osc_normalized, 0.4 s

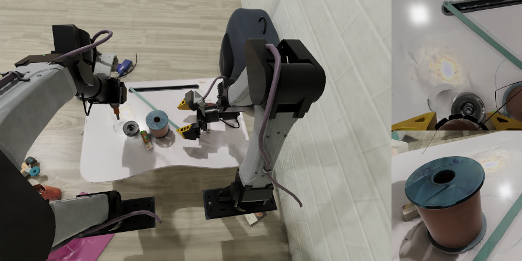R 285 -29 69, 9 95 -30, 98 -13 -14, 93. L 327 163 172, 44 -10 -89, -16 -99 3, 31. Camera -22 -4 650, 40 -11 -91, -13 -99 7

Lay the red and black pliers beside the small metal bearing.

[0.095, -0.149, -0.002, -0.443, 0.064, -0.067, -1.00, 0.090, 0.239, -0.050, 0.091, 0.328, 0.259, 1.00]
